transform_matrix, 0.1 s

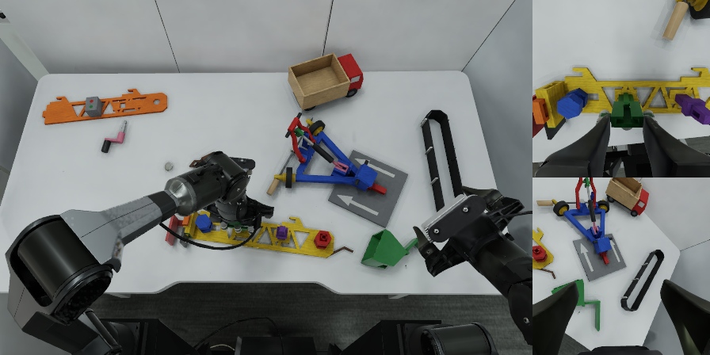R 196 -278 260, 71 11 -70, 54 -71 44, 90. L 238 73 91, -1 -1 -100, -13 -99 1, 35. Camera 2 -3 847, 40 2 -92, 1 -100 -2
right matrix: 0.452 0.543 0.708 0.196 0.691 -0.715 0.107 -0.278 0.565 0.441 -0.698 0.260; gripper: 0.090
left matrix: 0.991 -0.131 -0.007 0.238 -0.131 -0.991 -0.010 0.073 -0.006 0.011 -1.000 0.091; gripper: 0.035

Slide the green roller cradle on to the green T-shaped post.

right matrix: 0.453 0.543 0.707 0.196 0.690 -0.716 0.107 -0.278 0.564 0.440 -0.699 0.260
left matrix: 0.991 -0.131 -0.006 0.238 -0.131 -0.991 -0.011 0.073 -0.004 0.012 -1.000 0.076; gripper: 0.000
